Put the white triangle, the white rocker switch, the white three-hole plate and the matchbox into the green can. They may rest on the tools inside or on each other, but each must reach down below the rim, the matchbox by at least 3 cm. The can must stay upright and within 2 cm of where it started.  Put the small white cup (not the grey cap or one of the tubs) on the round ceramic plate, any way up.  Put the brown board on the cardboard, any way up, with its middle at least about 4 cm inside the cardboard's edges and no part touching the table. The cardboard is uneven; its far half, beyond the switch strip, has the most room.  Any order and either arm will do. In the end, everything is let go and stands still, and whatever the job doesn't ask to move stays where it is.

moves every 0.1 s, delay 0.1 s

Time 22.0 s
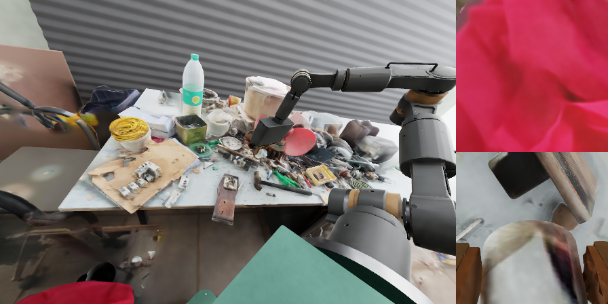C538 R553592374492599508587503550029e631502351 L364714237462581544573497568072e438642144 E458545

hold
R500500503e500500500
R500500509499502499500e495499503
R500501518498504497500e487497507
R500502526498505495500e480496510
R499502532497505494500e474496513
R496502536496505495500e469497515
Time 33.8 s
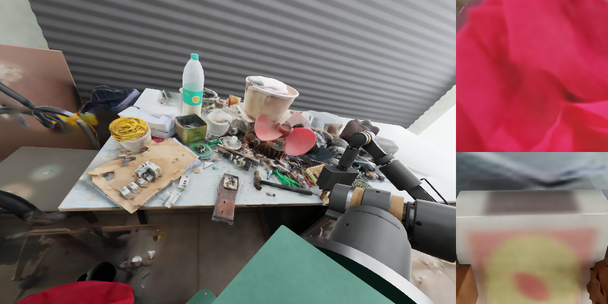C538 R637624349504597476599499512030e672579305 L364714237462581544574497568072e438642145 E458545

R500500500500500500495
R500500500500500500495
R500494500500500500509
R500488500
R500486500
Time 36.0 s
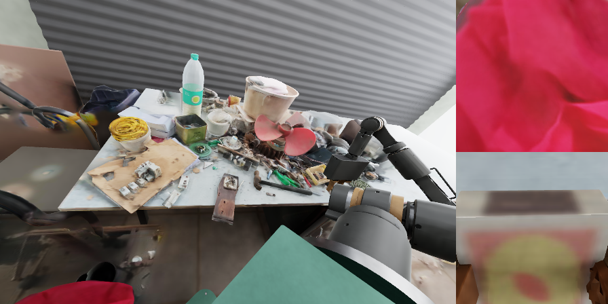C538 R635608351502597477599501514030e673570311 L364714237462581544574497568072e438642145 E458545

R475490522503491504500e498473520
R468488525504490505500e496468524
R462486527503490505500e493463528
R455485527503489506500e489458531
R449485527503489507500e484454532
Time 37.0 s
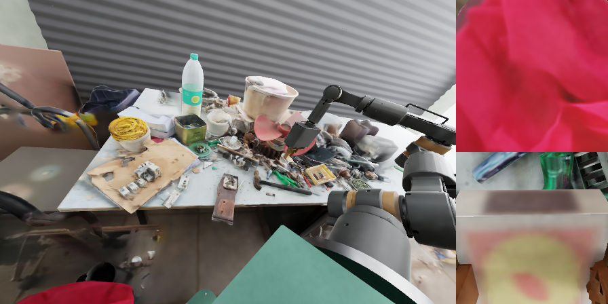C538 R583596378484598487585521548030e657528341 L364714237462581544574497568072e438642144 E458545

R428495526506496505500e446450527
R426496527507497505500e442455524
R428500528509498505500e438459520
R431502530510500505500e436464515
R432502531511501504500e433469511
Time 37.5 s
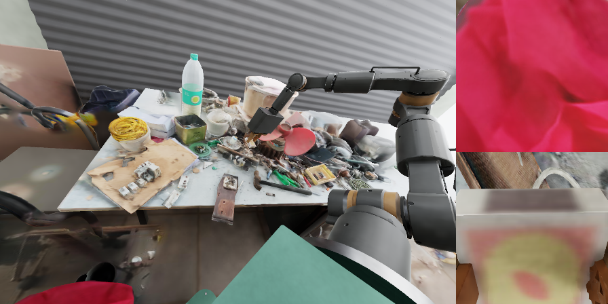C538 R543593394471596500580525555030e627504354 L364714237462581544574497568072e438642144 E458545

R434503533513501503500e431473507
R438502533514500503500e433479502
R441501533515500503500e434483498
R444498529516500503500e438487495
R448495526516500503500e443491492
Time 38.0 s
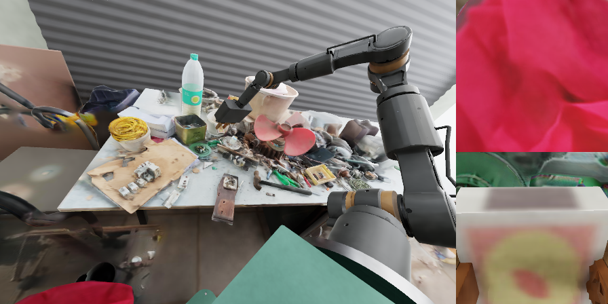C538 R509593413463590525580516558030e592492357 L364714237462581544573497568072e438642144 E458545

R453494524515500503500e448495491
R457493521514499502500e453498490
R461492517514499502500e458500490
R468491513512499502500e467500490
R475492509509499501500e474501491
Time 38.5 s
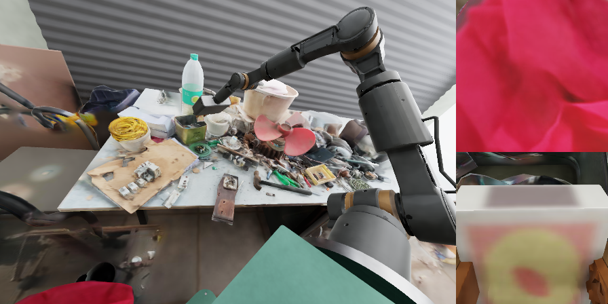C538 R485589426459577548579504561030e567490353 L364714237462581544573497568072e438642144 E458545

R482494506506499501500e482501494
R489497503503499501500e490501496
R496499500e496500498
hold
hold
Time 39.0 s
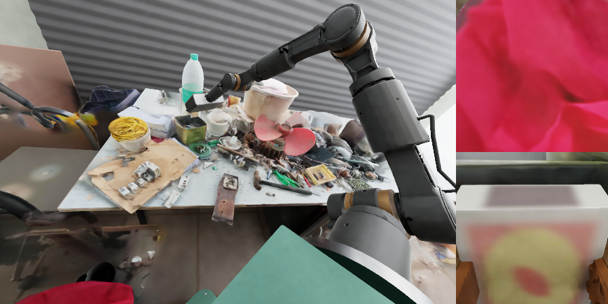C538 R478587429457573554578500562030e559490350 L364714237462581544573497568072e438642144 E458545

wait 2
R497504504
R495508508
R494509508
R496506505
R496507506
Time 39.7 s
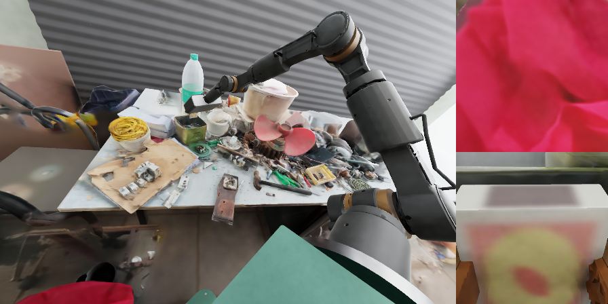C538 R477590431457572554578500562030e557493353 L364714237462581544573497568072e438642144 E458545

R494508508
R493509508
R496506505
R496506505501500499500
R494508507
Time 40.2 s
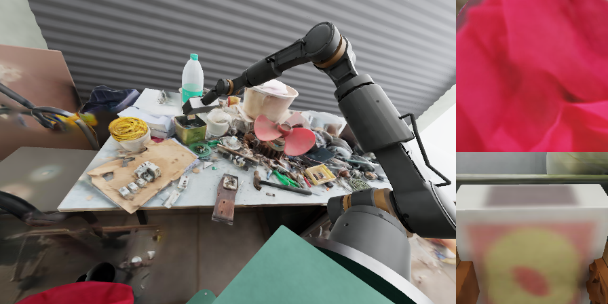C538 R474594435457572554578500562030e555498356 L364714237462581544573497568072e438642144 E458545

R493509507
R496507505
R497508504
R496511504
R498508503
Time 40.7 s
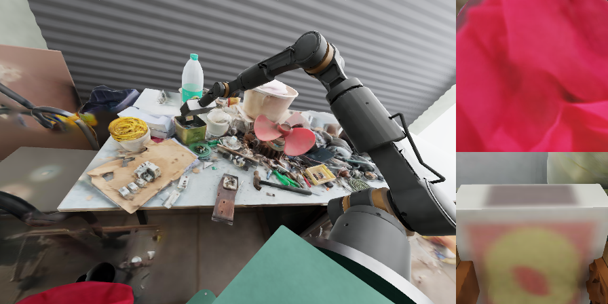C538 R471599438458572554578499562030e552502358 L364714237462581544573497568072e438642144 E458545

R499508502
R499512502
R498513501
R498514501
R499508501500500500519
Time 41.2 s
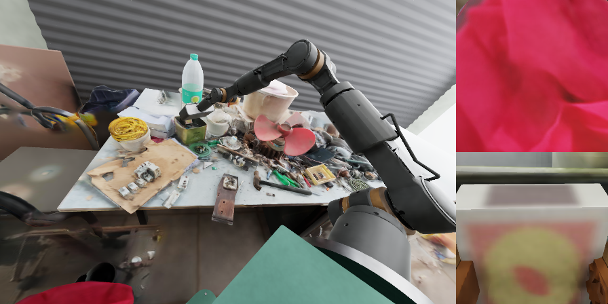C538 R470604439458572555578499562030e550506360 L364714237462581544573497568072e438642144 E458545

R500502500500500500519
R500500500500500500511
hold
hold
hold
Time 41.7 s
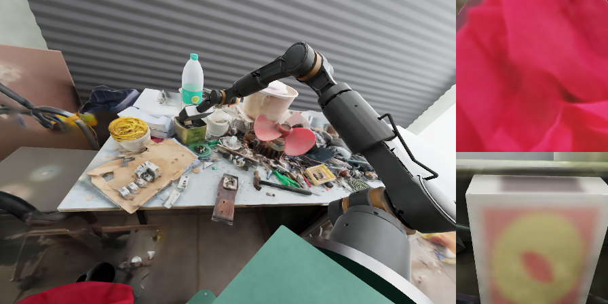C538 R470606439458572555578499562049e550507360 L364714237462581544573497568072e438642144 E458545

R501493499
R501488498
R501486499
R501489499
R502490497500500501507
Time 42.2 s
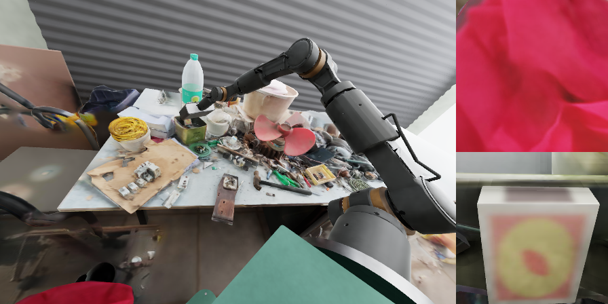C538 R471602439458573554578499562049e550505359 L364714237462581544573497568072e438642144 E458545

R503489495500500500507
R504488495
R503491497
R502496498500500500517
R502497497500500501517
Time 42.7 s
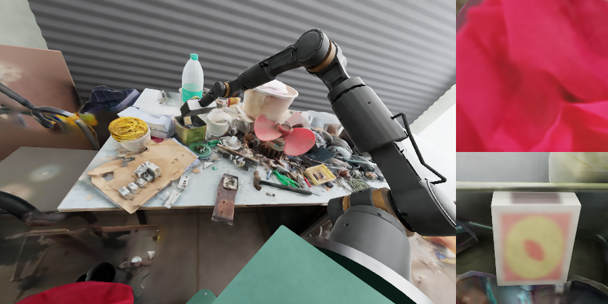C538 R472597436458573554578499562060e552500357 L364714237462581544573497568072e438642144 E458545

R502498497500500500509
R502499498
R501498498
R502498498
R502498498
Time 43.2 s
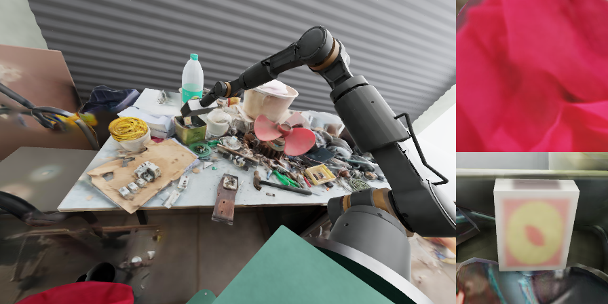C538 R473597435458573554578499562073e553499356 L364714237462581544573497568072e438642144 E458545

R501498498
R501498498
R501499498
R502499498
R502499498
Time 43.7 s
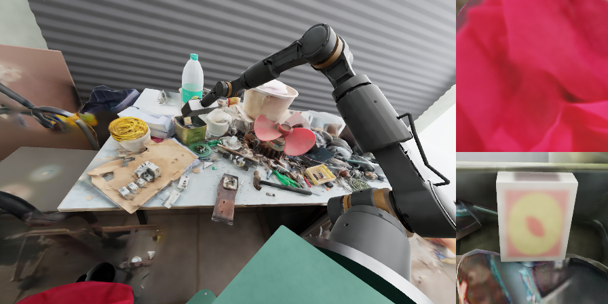C538 R474596434458573554578499562073e554498355 L364714237462581544573497568072e438642144 E458545

R501498499
R501498499
R501498498
R501499499
hold
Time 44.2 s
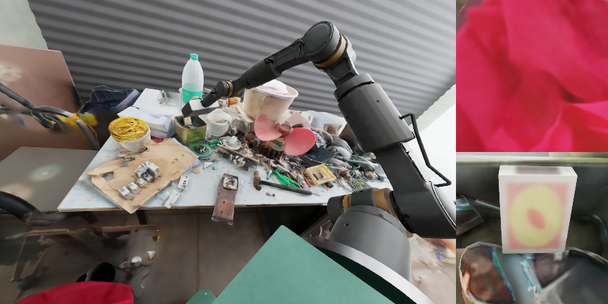C538 R475596433458573554578499562073e555496354 L364714237462581544573497568072e438642144 E458545

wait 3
R503501490497499499500e505496499
R513504466490497496500e516488497
R524503441483494493500e529480494
R530500428481492491500e535478492
R530495433484493491500e534481492
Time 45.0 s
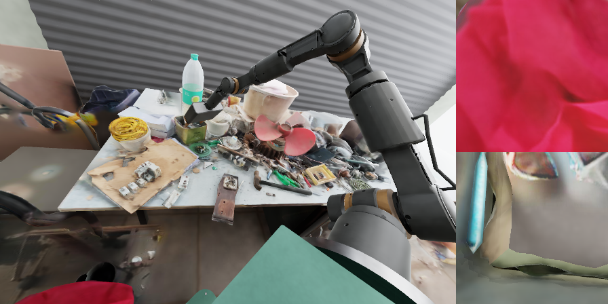C538 R482597414462585537574504567073e562492353 L364714237462581544573497568072e438642144 E458545

R520493457491495495500e523488495
R508497484497498498500e510496498
R501499497
hold
hold
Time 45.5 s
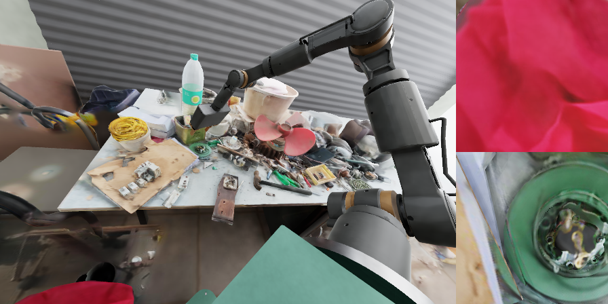C538 R489595398466591524570508571073e570487351 L364714237462581544574497568072e438642144 E458545

hold
R502505495498499498500e500503504
R506518481493496492500e496509509
R513530467489493486500e489516515
R520534463488493482500e487520517
R525530467489495480500e486522518
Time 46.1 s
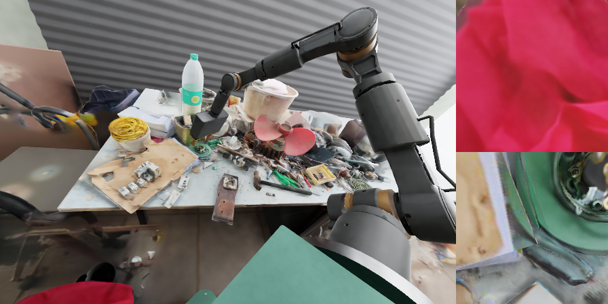C538 R493604388480597510566505575073e568491355 L364714237462581544573497568072e438642144 E458545

R524523477492496483500e488521515
R515513487495497490500e493513509
R504505496499499496500e497505504
hold
hold
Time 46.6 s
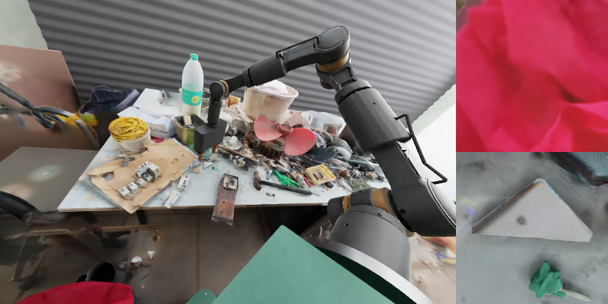C538 R502612380501600500563500578073e564498361 L364714237462581544573497568072e438642144 E458545

hold
hold
R503505499500501500500
R505510497500502500500
R505512496499503500500
R504508498
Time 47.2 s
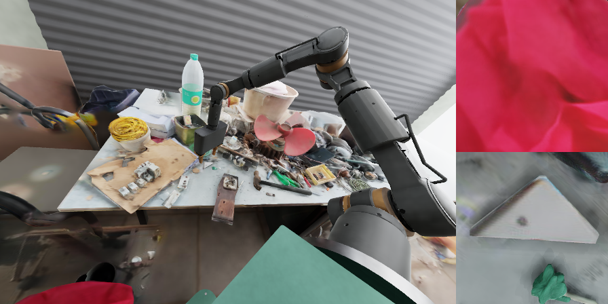C538 R502615379501600500564500577073e564499361 L364714237462581544573497568072e438642144 E458545

R504508498500502500500
R504511497500503501500
R505513497500503500500
R504508498
R501507499
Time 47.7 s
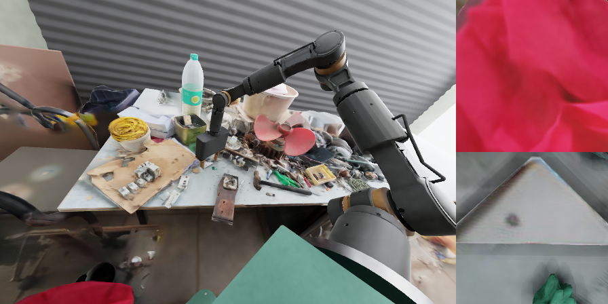C538 R505620378500600499568500573073e564501362 L364714237462581544573497568072e438642144 E458545

R501510500
R501511500
R500510499
R500506499
R500502500500500500495
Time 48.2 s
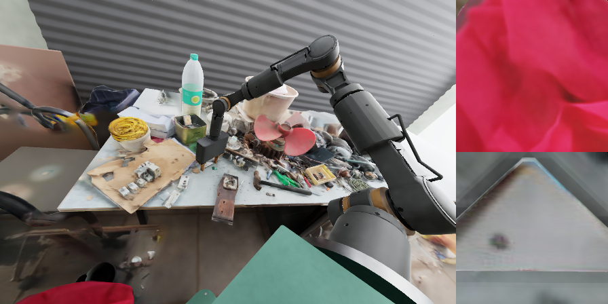C538 R505625378500600499569500573073e563503363 L364714237462581544573497568072e438642144 E458545

R500500500500500500495
R500500500500500500493
R500501500500500500493
R500500500500500500493
R500500499500499500493
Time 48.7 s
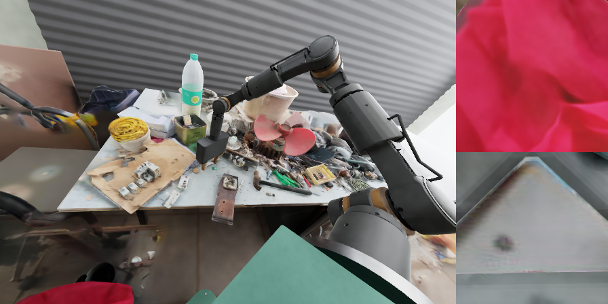C538 R505625378500600500569500572061e563503363 L364714237462581544573497568072e438642145 E458545

R500501500500499500493
R500500500500500500493
R500500499500500500495
R500501500500500500506
R500494500
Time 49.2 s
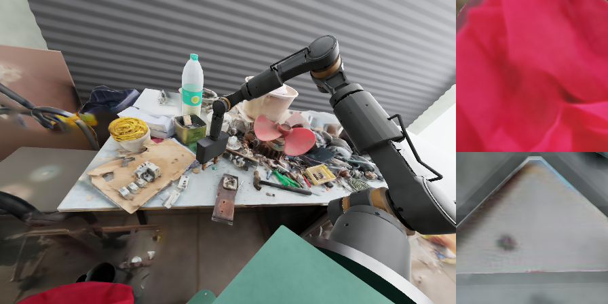C538 R505625378500600500569500573060e563503363 L364714237462581544573497568072e438642145 E458545

R500488499
R500488499
R499490500
R500490501
R500488501
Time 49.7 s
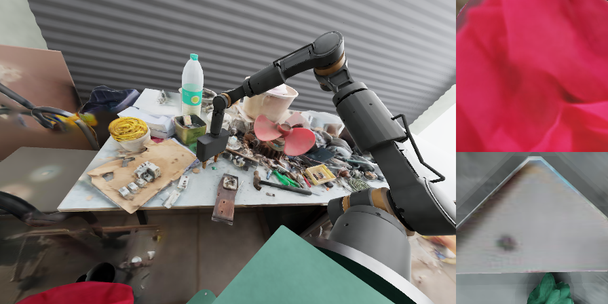C538 R506621377501600499568500573060e564501362 L364714237462581544573497568072e438642145 E458545

R499486500
R499490500
R499496500
hold
hold
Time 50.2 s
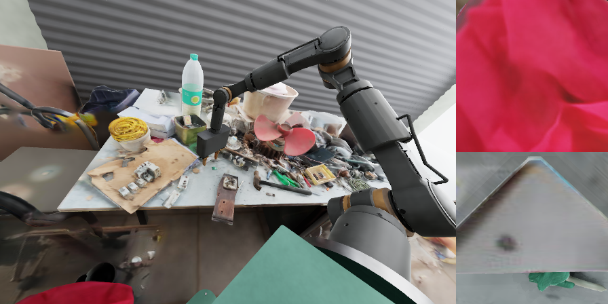C538 R505616377501600500568500573060e565498361 L364714237462581544573497568072e438642145 E458545

hold
R482485515503501505500e503499501
R444446545511504516500e507496500
R423412564516507524500e509493499
R444423550511507519500e507495499
R479467520504503508500e502498500
R496494503
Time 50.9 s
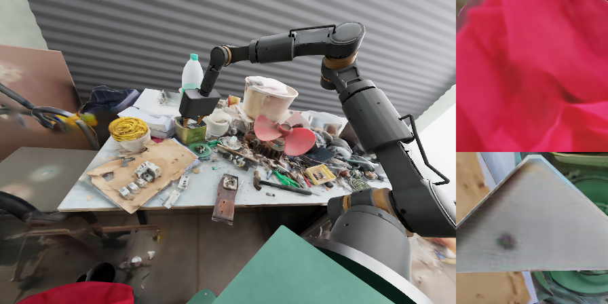C538 R480586399474595519573506568060e568496360 L363714237462581544573497568072e438642145 E458545

hold
hold
hold
R496510530505503502500e495511508
R494528583514507505500e489532521
R499531589515507504500e489536523
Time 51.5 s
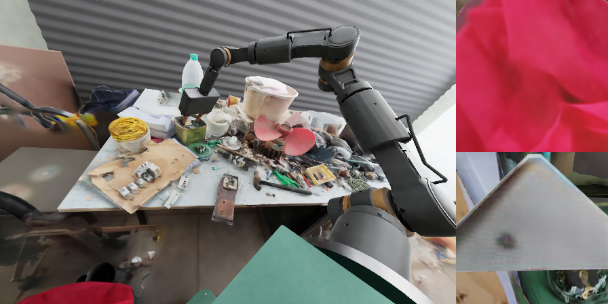C538 R478588411472592527575504566060e568498362 L363714237462581544573497568072e438642145 E458545

R502516540507503502500e495518511
R501505506
hold
hold
hold
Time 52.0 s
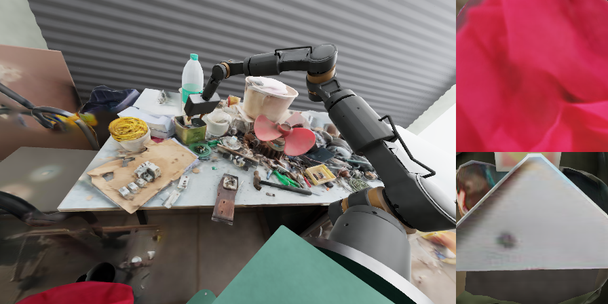C538 R480596428471589537578500562060e566507368 L364714237462581544573497568072e438642144 E458545

R500506500
R500512501499500499500
R500513501
R500513500
R500513500
R500512500
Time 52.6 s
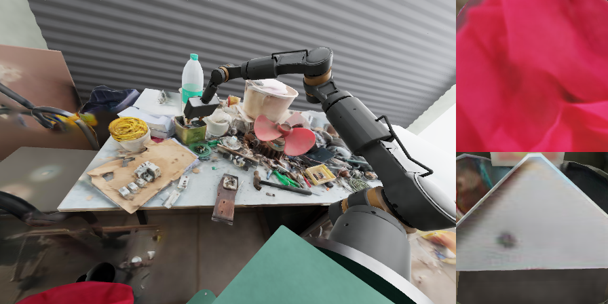C538 R479600428472589536578500562060e565509369 L364714237462581544573497568072e438642144 E458545

R500512500
R500512500
R500512499
R500507499500501500514
R500502500500501500511
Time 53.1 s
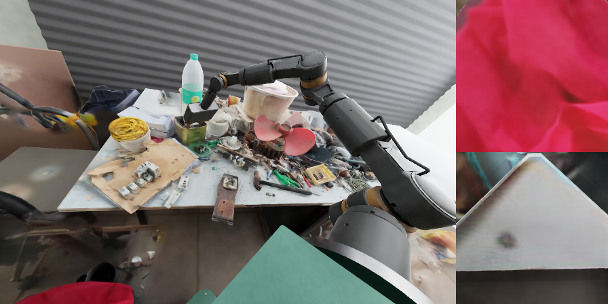C538 R480607428472589536579500562062e564512370 L364714237462581544573497568072e438642144 E458545

R500500500500500500505
hold
hold
hold
R500494500
R500488500
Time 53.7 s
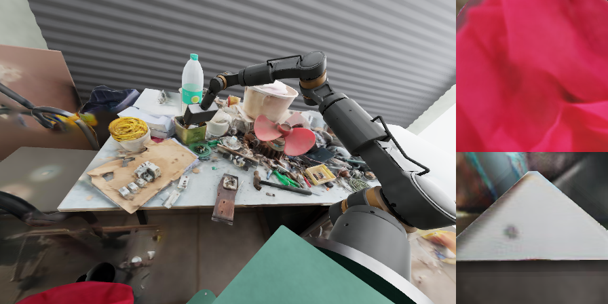C538 R480607428472589536579500561070e563511369 L364714237462581544573497568072e438642144 E458545

R500487500
R500491501
R500492500
R500488499
R500486499
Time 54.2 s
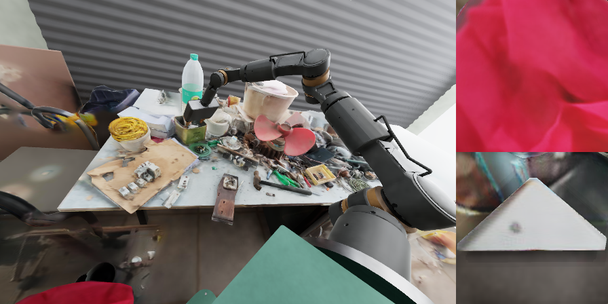C538 R480602427472589536579499562070e564509369 L364714237462581544573497568072e438642144 E458545

R501492500
R501492499500500500495
R502488497500500500495
R502486497500500500493
R501492498500500500493
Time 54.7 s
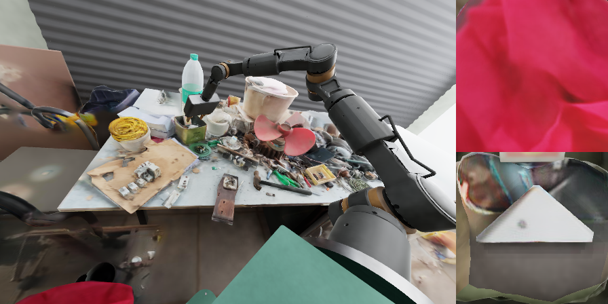C538 R480596426472589536578499562064e565506367 L364714237462581544573497568072e438642145 E458545

R501492498500500500493
R502488498500500500493
R502486498501499500493
R501492498
R501492498500500500493
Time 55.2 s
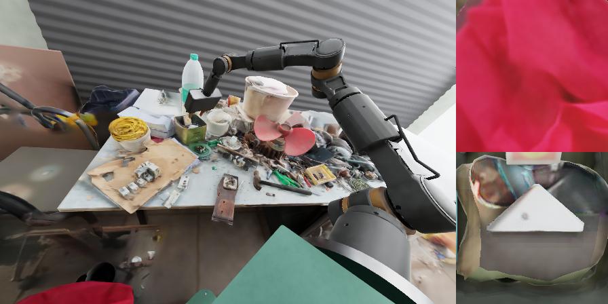C538 R481590425472589536578499562051e567503366 L364714237462581544573497568072e438642145 E458545

R502489497500500500493
R502487497500500501495
R501492499
R500498500
hold
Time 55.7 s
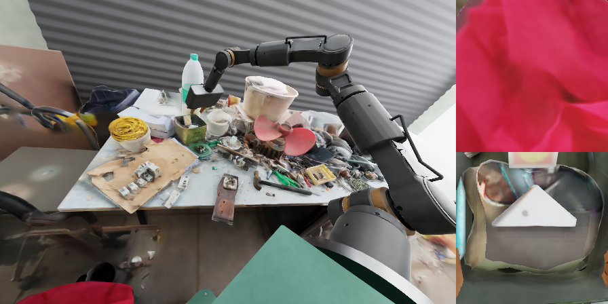C538 R482586424472589536578499562042e569501364 L364714237462581544574497568072e438642145 E458545

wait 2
R499500498500499499500e499500500
R497503493500496498500e498500500
R494507486500491497500e497501500
R492510479499487495500e496501500
R491512472499484494500e494502500
